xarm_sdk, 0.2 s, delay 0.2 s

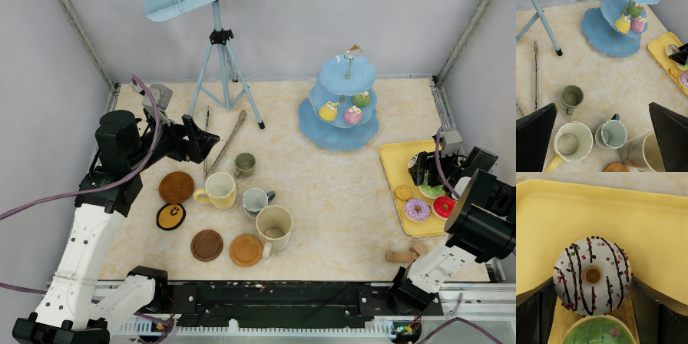R 373 -436 32, 83 20 -53, 22 -98 -2, 66. L 290 165 325, 75 -62 -25, -52 -77 37, 89. Camera -160 12 950, 49 4 -87, 1 -100 -4
right.set_servo_cartesian([372.6, -436.4, 32.4, -177.4, -58.3, 10.4])
right.set_gripper_position(625)
left.set_servo_cartesian([290.3, 164.7, 325.2, 124.1, -63.8, 19.1])
left.set_gripper_position(846)

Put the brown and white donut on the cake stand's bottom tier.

right.set_servo_cartesian([380.6, -404.8, 133.6, -179.2, -57.0, 1.8])
right.set_gripper_position(584)
left.set_servo_cartesian([290.3, 164.7, 325.4, 124.1, -63.8, 19.2])
